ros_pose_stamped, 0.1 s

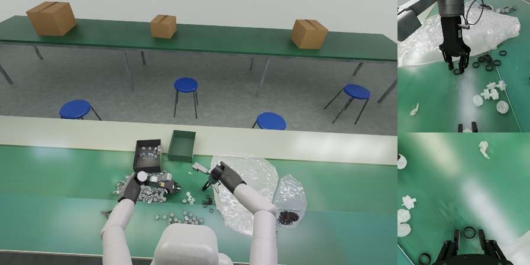R 565 -60 14, 16 21 -96, 80 -60 0, 33. L 540 112 26, 12 -81 -57, -98 0 -20, 15. Camera -80 1 1202, 69 0 -72, 4 -100 3
right_pose: {position: {x: 0.5653, y: -0.0603, z: 0.0144}, orientation: {x: -0.886, y: -0.444, z: -0.119, w: 0.060}}
right_gripper: {position: 0.0326}
left_pose: {position: {x: 0.5397, y: 0.1117, z: 0.0263}, orientation: {x: 0.592, y: -0.659, z: 0.386, w: 0.257}}
left_gripper: {position: 0.0151}

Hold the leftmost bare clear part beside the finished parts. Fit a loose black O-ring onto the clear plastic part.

right_pose: {position: {x: 0.5663, y: -0.0619, z: 0.0073}, orientation: {x: -0.887, y: -0.443, z: -0.118, w: 0.060}}
right_gripper: {position: 0.0310}
left_pose: {position: {x: 0.5406, y: 0.1103, z: 0.0196}, orientation: {x: 0.592, y: -0.659, z: 0.385, w: 0.257}}
left_gripper: {position: 0.0141}
